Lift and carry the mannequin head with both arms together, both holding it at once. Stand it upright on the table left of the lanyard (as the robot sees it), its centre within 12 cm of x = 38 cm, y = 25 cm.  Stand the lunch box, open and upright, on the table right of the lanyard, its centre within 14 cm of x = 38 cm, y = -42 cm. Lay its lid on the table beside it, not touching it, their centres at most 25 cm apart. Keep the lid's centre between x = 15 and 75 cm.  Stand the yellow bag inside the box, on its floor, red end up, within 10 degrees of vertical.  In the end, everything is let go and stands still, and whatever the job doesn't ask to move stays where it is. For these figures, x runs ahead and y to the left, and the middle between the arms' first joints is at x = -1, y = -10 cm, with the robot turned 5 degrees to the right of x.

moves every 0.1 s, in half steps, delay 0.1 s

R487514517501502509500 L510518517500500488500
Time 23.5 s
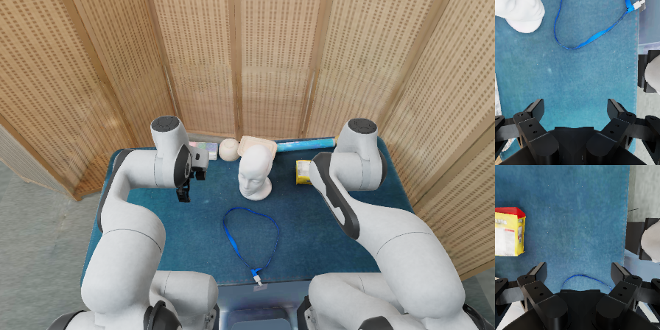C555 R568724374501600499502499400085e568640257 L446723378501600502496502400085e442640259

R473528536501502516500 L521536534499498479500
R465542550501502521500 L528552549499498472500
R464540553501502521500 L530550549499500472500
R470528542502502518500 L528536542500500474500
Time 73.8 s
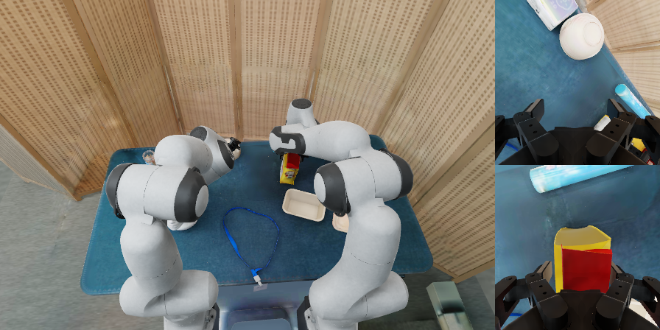C555 R543769441500600500599500484068e562648339 L479762441528588538561453563085e448641330

R502500499500500500460
R501502497500500500460
R499502498500500500460
R499502498500500500460
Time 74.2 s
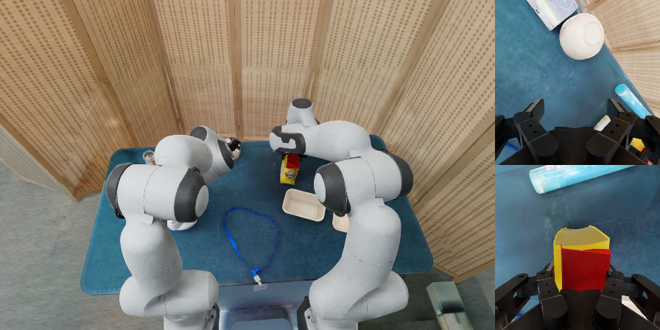C555 R543769441500600500599500484054e562648339 L479762441528588538561453563085e448641330

R499502498500500500460
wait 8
R504474488500492500490
R507446477500482500490
R512418467500474500490
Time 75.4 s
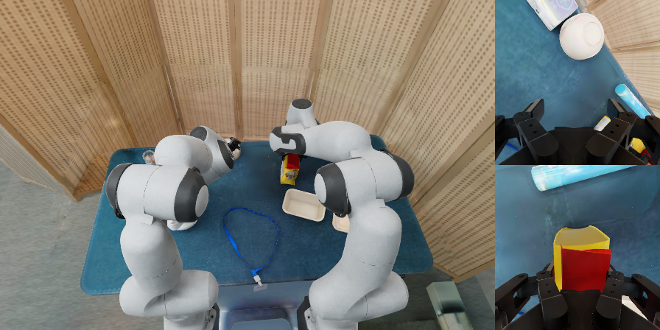C555 R543767439500600500599500488054e562646337 L479762441528588538561453563085e448641330

R514408466500468500490
R514436461500464500490
R512460462501464502490
R513480464501466502490
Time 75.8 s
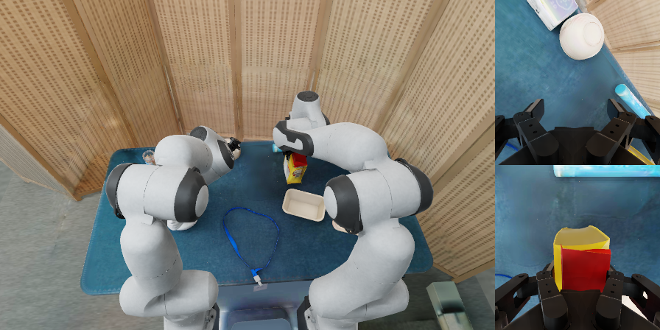C555 R546753431501600499599499513054e564639325 L479762441528588538561453563085e448641330

R512484467501466502490
R512488467501464502490
R511490468501464502490
R513492468503464501490
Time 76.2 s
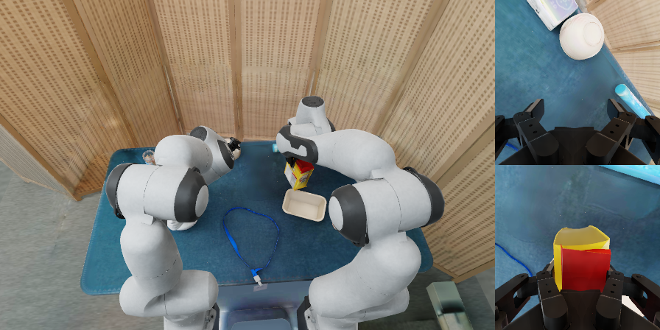C555 R548751423501600499592500539054e565636317 L479762441528588538561453563085e448641330

R511492468503464501490
R511492468501466502490
R511492468501466502490
R513490471501464502490
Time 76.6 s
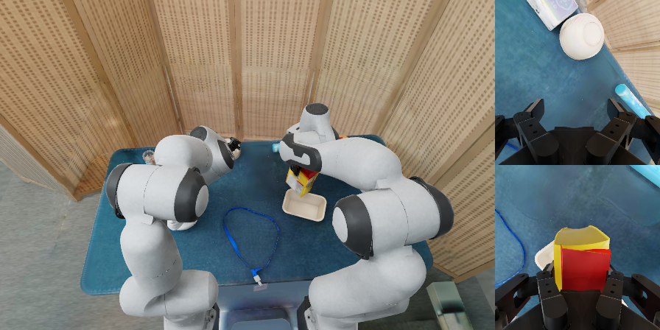C555 R551751415501600499578500562054e565634310 L479762441528588538561453563085e448641330

R512492467501464502490
R511492468501464502490
R512492469503464501490
R510492470503468501490
